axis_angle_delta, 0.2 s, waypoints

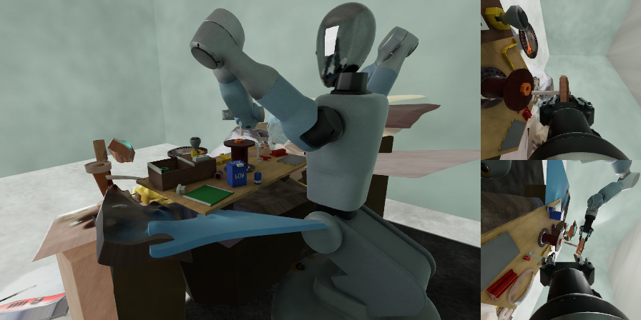R 358 -269 843, 59 77 -24, -4 32 95, 65. L 489 -39 908, 70 -71 -7, 7 -4 100, 26. Camera -327 901 1052, 63 -72 -29, -75 -66 -1

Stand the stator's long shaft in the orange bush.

right position: 0.0 0.0 0.0; rotation: -0.56 0.82 -0.11 0.1; gripper: 6.5
left position: 0.5 0.6 0.2; rotation: -0.48 -0.86 0.18 3.1; gripper: 0.0
